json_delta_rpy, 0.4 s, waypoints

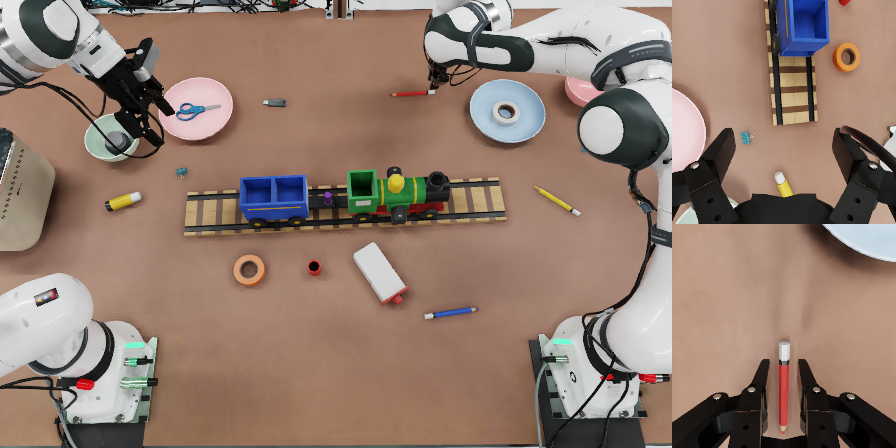R 694 -244 53, 0 -1 -100, -100 -8 0, 26. L 428 372 244, -25 -37 -89, -97 3 26, 87. Camera -94 16 1035, 36 1 -93, -1 -100 -1

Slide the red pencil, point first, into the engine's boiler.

{"right": {"position": {"x": -0.5, "y": -0.9, "z": -36.8}, "rotation": {"roll": 0.1, "pitch": 0.0, "yaw": -0.5}}, "left": {"position": {"x": 0.0, "y": 0.1, "z": -0.1}, "rotation": {"roll": -0.1, "pitch": 0.0, "yaw": 0.0}, "grip": 0.99}}
